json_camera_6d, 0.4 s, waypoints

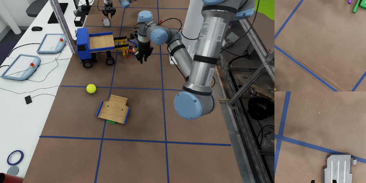R -283 -761 1645, -7 40 91, -97 19 -16, 32. L 40 -205 1069, 1 58 82, 83 -46 32, 32. Camera 998, 0 -57 -82
{"right": {"position": [-0.283, -0.761, 1.645], "rotation": [0.234, 0.897, -0.375, -0.970, 0.186, -0.160], "gripper": 0.032}, "left": {"position": [0.040, -0.205, 1.069], "rotation": [-0.562, -0.675, 0.478, 0.827, -0.462, 0.319], "gripper": 0.032}}

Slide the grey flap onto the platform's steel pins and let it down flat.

{"right": {"position": [-0.338, -0.812, 1.686], "rotation": [0.236, 0.915, -0.328, -0.970, 0.200, -0.141], "gripper": 0.032}, "left": {"position": [0.041, -0.205, 1.068], "rotation": [-0.562, -0.675, 0.478, 0.827, -0.462, 0.319], "gripper": 0.032}}
